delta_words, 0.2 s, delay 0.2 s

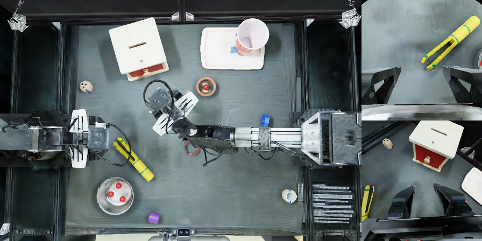R -67 755 125, -45 70 56, 73 -8 68, 48. L -238 717 2, 41 91 1, 2 0 -100, 63. Camera 849, -1 100 8, 100 1 0

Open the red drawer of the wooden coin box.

R left 30 down 4 away 37 tipaway 1 cw 12 tipleft 2 L right 0
